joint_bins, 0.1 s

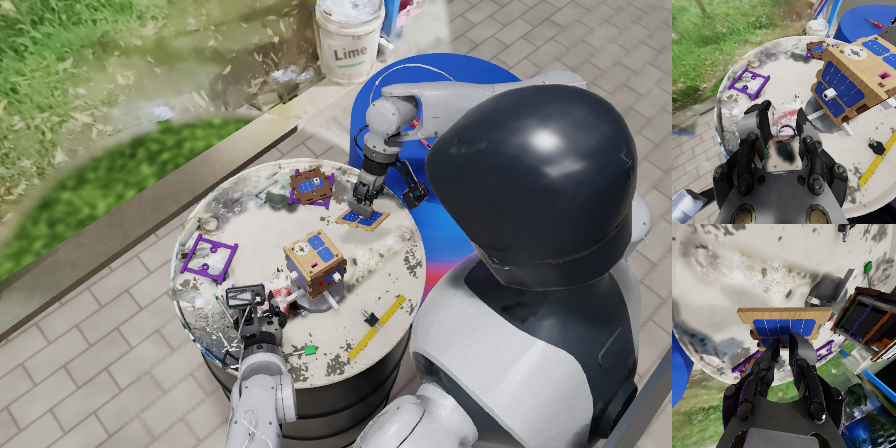R joints 6 -43 -6 -90 -151 -27 -69, 418 -137 116, -12 42 -90, -16 89 43, 12. L joints 66 -14 -39 -126 28 11 -2, 414 170 142, 74 -56 -37, -60 -80 1, 32. Camera -13 398 1192, 36 -37 -86, -72 -70 0

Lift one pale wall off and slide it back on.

130 130 122 118 110 139 134 0 128 128 128 128 128 128 128 67
